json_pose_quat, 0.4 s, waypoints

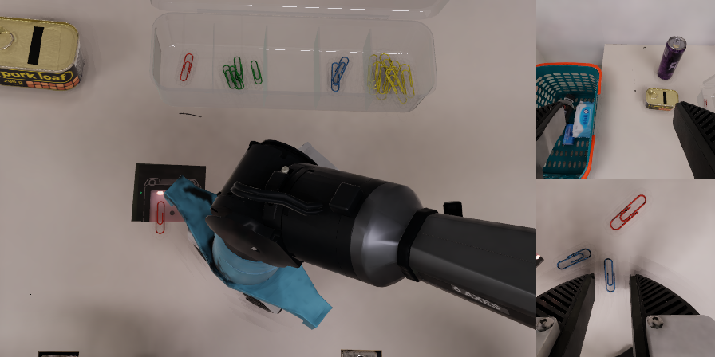R 154 -33 19, 4 5 -100, -65 -76 -7, 28. L 213 290 338, 80 0 -60, 1 -100 2, 94. Camera 7 -11 699, 34 -7 -94, -1 -100 7
{"right": {"position": [0.154, -0.033, 0.019], "rotation": [0.032, -0.937, 0.348, -0.009], "gripper": 0.028}, "left": {"position": [0.213, 0.290, 0.338], "rotation": [0.007, 0.894, 0.011, 0.447], "gripper": 0.094}}

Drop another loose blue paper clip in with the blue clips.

{"right": {"position": [0.156, -0.033, 0.005], "rotation": [0.037, -0.935, 0.353, -0.010]}, "left": {"position": [0.213, 0.289, 0.339], "rotation": [0.008, 0.894, 0.011, 0.447]}}
